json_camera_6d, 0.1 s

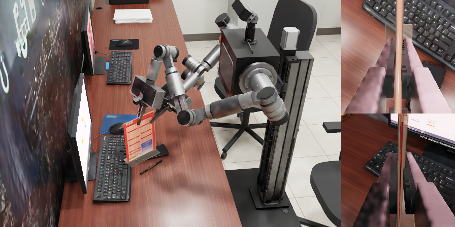R -81 29 1737, -69 70 -17, -61 -45 65, 5. L -135 33 1691, -30 90 33, -61 -44 65, 5. Camera 1272, 0 -83 -56
{"right": {"position": [-0.081, 0.029, 1.737], "rotation": [-0.380, -0.558, -0.738, -0.611, -0.447, 0.653], "gripper": 0.005}, "left": {"position": [-0.135, 0.033, 1.691], "rotation": [-0.731, 0.006, -0.682, -0.613, -0.443, 0.654], "gripper": 0.005}}

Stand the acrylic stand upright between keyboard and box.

{"right": {"position": [-0.081, 0.029, 1.737], "rotation": [-0.378, -0.552, -0.743, -0.612, -0.453, 0.648], "gripper": 0.031}, "left": {"position": [-0.134, 0.034, 1.690], "rotation": [-0.726, 0.010, -0.688, -0.621, -0.440, 0.649], "gripper": 0.000}}
